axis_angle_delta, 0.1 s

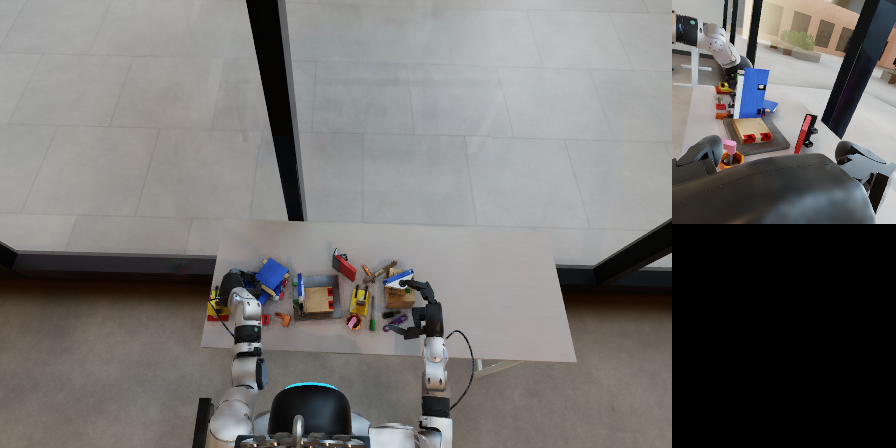R 308 -200 144, 43 90 -11, 89 -40 23, 100, tips -25 25 128, -31 139 123, -51 43 53. L 392 176 42, 45 -57 -69, 67 73 -17, 20, tips 19 69 125, 15 91 124, 47 33 51. Camera 31 -30 1110, 45 -1 -89, 0 -100 2

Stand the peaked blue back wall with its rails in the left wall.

right position: 0.0 0.0 0.0
left position: 0.1 0.0 2.1; rotation: 0.93 -0.31 -0.20 0.8; gripper: 0.0
